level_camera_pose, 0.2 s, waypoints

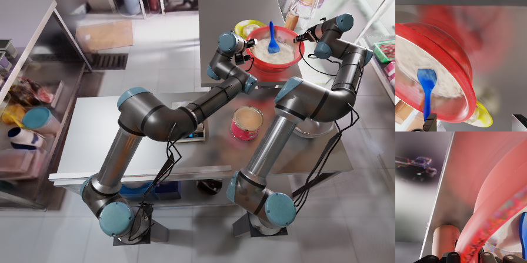R 555 848 1054, -27 76 59, -94 -7 -33, 17. L 224 772 913, 38 65 66, -90 42 11, 88. Camera 1056, -2 88 48, 100 2 0
R639712513473576559406493467017 L556693478538565566410542511088

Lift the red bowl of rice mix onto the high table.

R640712514474576559406493467000 L556693477538565566410542511087
